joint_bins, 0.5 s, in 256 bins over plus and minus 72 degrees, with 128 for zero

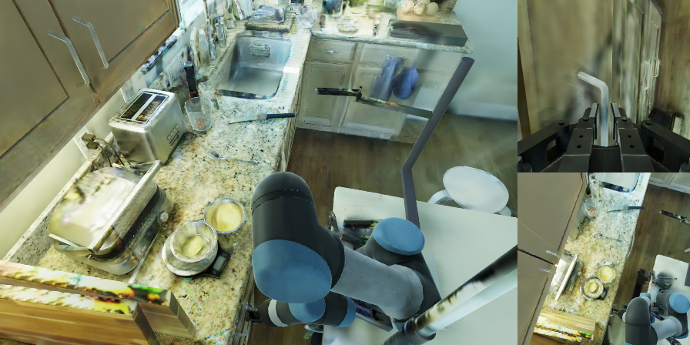R joints -164 -41 152 -230 -98 104, 343 202 -105, 50 0 -87, -87 0 -50, 14. Camera 267 448 873, 15 -64 -75, -97 -23 0

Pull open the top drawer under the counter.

128 121 131 141 130 129 42
